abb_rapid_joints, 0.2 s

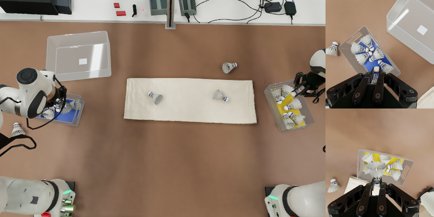R joints 1 9 -15 -127 16 124 38, 487 -605 151, -13 20 -97, -88 -48 2, 21. L joints -7 -6 7 -155 15 153 -56, 436 544 120, 8 7 -99, 71 -71 1, 20. Camera 11 14 1241, 33 2 -94, 2 -100 -1
T_ROB_R: MoveAbsJ [0.8,9.3,-14.6,-127.4,15.7,124.1,37.6], vmax, fine, tool0;
T_ROB_R: g_MoveTo 21.4;
T_ROB_L: MoveAbsJ [-7.4,-5.6,7.4,-154.6,14.9,152.8,-55.7], vmax, fine, tool0;
T_ROB_L: g_MoveTo 19.8;

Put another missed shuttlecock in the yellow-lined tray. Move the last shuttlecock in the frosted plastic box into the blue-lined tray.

T_ROB_R: MoveAbsJ [0.1,11.0,-14.5,-129.6,18.4,127.4,34.6], vmax, fine, tool0;
T_ROB_R: g_MoveTo 0.0;
T_ROB_L: MoveAbsJ [-6.5,-6.2,7.1,-158.3,19.1,156.3,-58.4], vmax, fine, tool0;
T_ROB_L: g_MoveTo 0.0;
